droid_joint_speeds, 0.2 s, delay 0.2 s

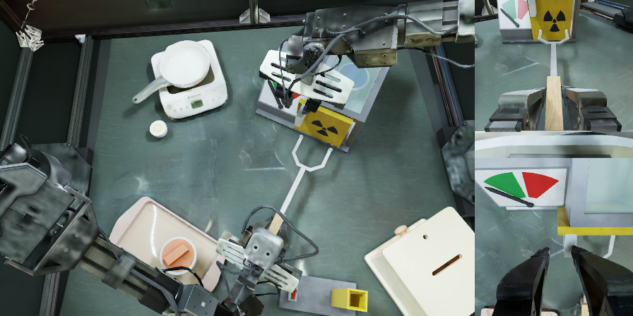R joints -15 10 7 -5 70 107, 108 -74 138, 10 0 -100, -48 -88 -5, 22. L joints -33 43 -4 66 77 -126, -98 -24 53, 78 -44 -44, -49 -87 -2, 18. Camera -222 9 732, 36 5 -93, -3 -100 -7

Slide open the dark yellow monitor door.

[-0.09, 0.56, -0.91, 0.02, 0.35, -0.10, 0.65, 0.00, 0.00, 0.00, 0.00, 0.00, 0.00, 0.94]
